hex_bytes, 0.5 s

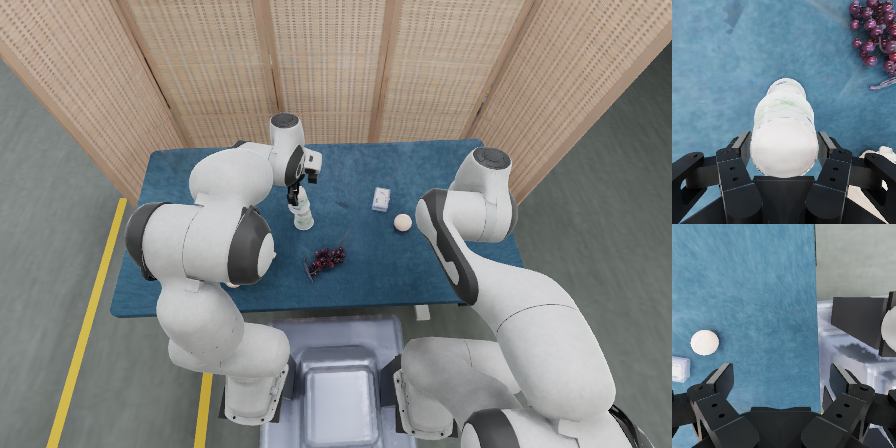R 304 836 423, 0 100 -1, -4 -1 -100, 85. L -114 961 638, 0 100 -1, -7 -1 -100, 57. Camera 1138, 2 88 48, 100 -2 0

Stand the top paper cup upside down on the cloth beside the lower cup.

8008008008008008000044CF8488DC800800800545
